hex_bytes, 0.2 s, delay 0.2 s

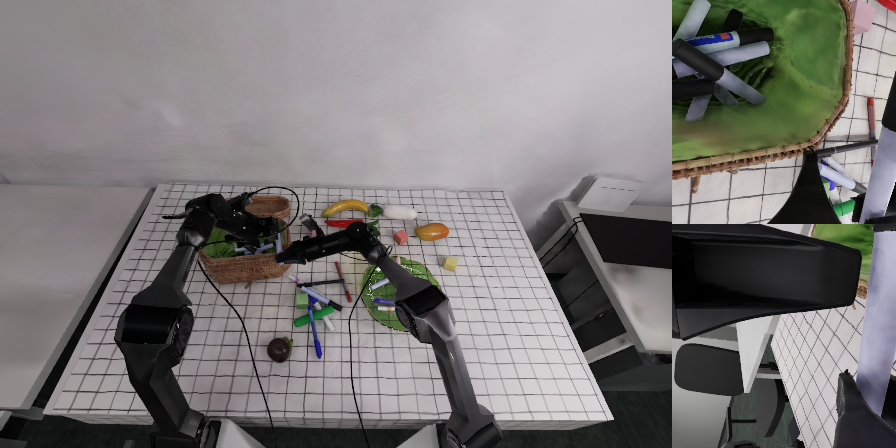R -126 727 462, -94 31 -14, 26 91 31, 15. L -172 700 509, 39 87 29, 89 -44 11, 53. Camera 894, 2 78 63, 100 -3 0

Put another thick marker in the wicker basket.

800800800800800800FFF7FD80485680080080076D
